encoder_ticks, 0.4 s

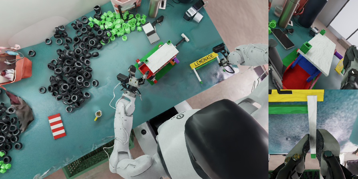R joints -132 33 68 -101 32 1 16, 211 -515 55, 0 -3 -100, -2 -100 3, 9. L joints 81 -64 -56 -96 35 -23 3, 427 18 244, 63 -77 11, -68 -48 56, 99. Camera 296 130 1265, 4 -2 -100, -48 -88 0
543,2429,2821,904,2411,2060,2225,9,2972,1318,1411,953,2448,1782,2087,99

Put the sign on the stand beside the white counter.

516,2428,2846,904,2411,2058,2220,0,2972,1318,1411,953,2448,1782,2087,100
